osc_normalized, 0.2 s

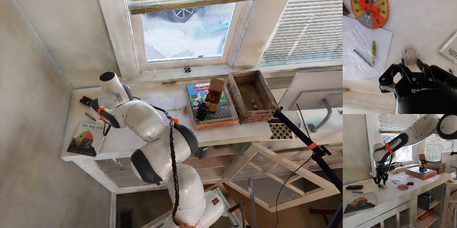R 646 73 18, 0 0 -100, 16 99 0, 49. Camera -27 113 1013, 47 -25 -84, -47 -88 0

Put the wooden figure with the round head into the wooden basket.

[0.000, 0.000, 0.000, 0.000, 0.000, 0.000, -0.08]
